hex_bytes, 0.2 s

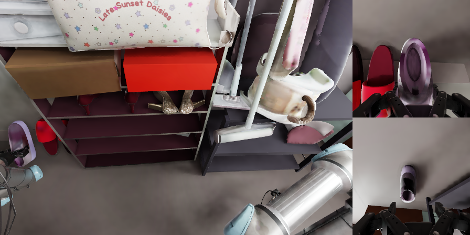R 620 968 263, 67 67 33, -44 0 90, 87. L -835 982 537, -12 53 84, -99 1 -15, 72. Camera 1134, 4 77 63, 100 -6 0

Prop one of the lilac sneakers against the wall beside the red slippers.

84A7D58188227DF81F0197F7807841821805804A44
